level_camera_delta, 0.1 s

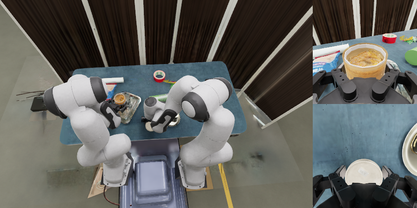R -11 1140 465, 1 100 1, 100 -1 -1, 80. L -244 1068 616, 34 31 89, 94 0 -35, 81. Camera 1161, 2 88 48, 100 -2 0

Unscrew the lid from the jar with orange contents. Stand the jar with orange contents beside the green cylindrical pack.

R498505495499499500486 L498502501500500500485
